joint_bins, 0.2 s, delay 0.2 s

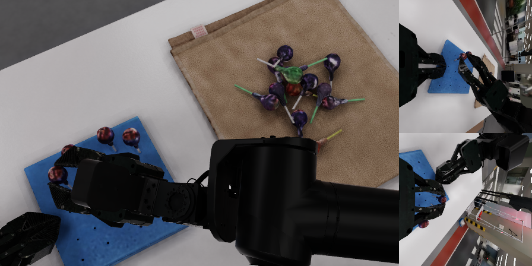R joints -35 -19 59 -97 -23 38 -8, 534 106 79, 66 56 -49, 73 -63 26, 25. L joints -20 41 -29 -87 11 16 -53, 491 146 27, 28 -73 -62, -94 -34 -3, 0. Camera 236 38 745, 36 -19 -91, -46 -89 0

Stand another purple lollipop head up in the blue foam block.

129 128 129 131 129 125 128 0 128 128 128 128 128 128 127 0
